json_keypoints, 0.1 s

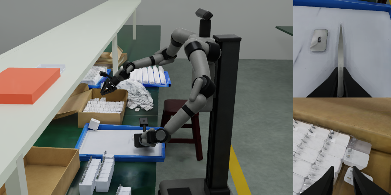R 556 -270 116, 74 14 -66, 19 -98 0, 26. L 343 251 27, 0 -84 -54, -100 -1 0, 7. Camera 483 1800 835, -9 -93 -34, -99 10 0
{"right": {"points": [467.8, -287.7, 195.5, 551.7, -247.7, 116.2, 560.4, -293.1, 116.0]}, "left": {"points": [342.8, 352.4, 91.7, 329.8, 251.2, 27.1, 356.8, 251.4, 27.0]}}

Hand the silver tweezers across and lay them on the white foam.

{"right": {"points": [463.0, -294.0, 192.8, 546.5, -254.3, 112.6, 555.0, -301.7, 112.5]}, "left": {"points": [342.7, 352.4, 91.7, 333.2, 251.2, 27.0, 353.2, 251.3, 27.0]}}
